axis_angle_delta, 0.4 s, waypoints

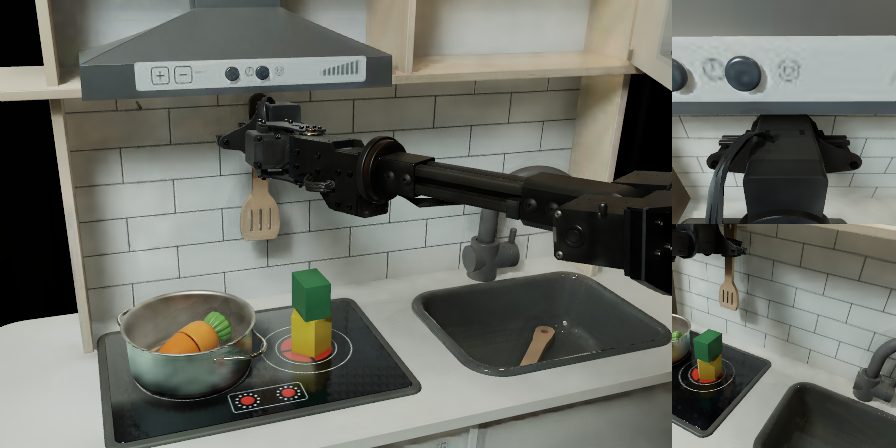R 471 120 201, 99 -6 -13, -6 -100 -1, 19. Camera -198 325 381, 85 -37 -37, -39 -92 2

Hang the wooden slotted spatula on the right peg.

position: 0.5 0.0 -0.1; rotation: 0.21 0.97 -0.13 0.7; gripper: 0.0
